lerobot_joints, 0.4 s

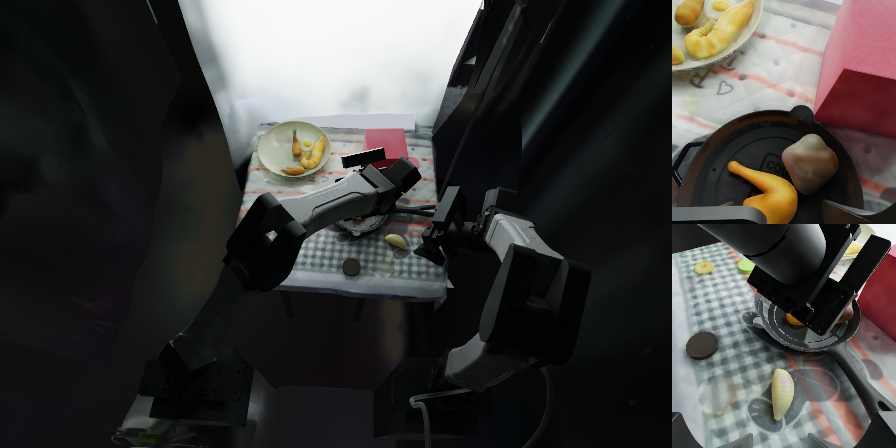R joints -15 93 51 -34 -53 -73, 311 -221 48, 34 74 -58, 90 -43 -1, 46. L joints -47 138 115 -46 -36 -59, 413 -83 25, 63 20 -75, 32 -95 2, 74. Camera -102 -26 849, 49 1 -87, 5 -100 2
{"right_j1.pos": -15.4, "right_j2.pos": 93.4, "right_j3.pos": 50.7, "right_j4.pos": -34.2, "right_j5.pos": -53.4, "right_j6.pos": -73.2, "right_grip.pos": 62, "left_j1.pos": -46.5, "left_j2.pos": 137.5, "left_j3.pos": 114.7, "left_j4.pos": -46.3, "left_j5.pos": -36.2, "left_j6.pos": -58.9, "left_grip.pos": 100}

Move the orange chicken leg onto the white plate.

{"right_j1.pos": -15.4, "right_j2.pos": 93.4, "right_j3.pos": 50.7, "right_j4.pos": -34.2, "right_j5.pos": -53.4, "right_j6.pos": -73.2, "right_grip.pos": 62, "left_j1.pos": -46.0, "left_j2.pos": 138.3, "left_j3.pos": 113.9, "left_j4.pos": -45.2, "left_j5.pos": -34.9, "left_j6.pos": -57.2, "left_grip.pos": 100}
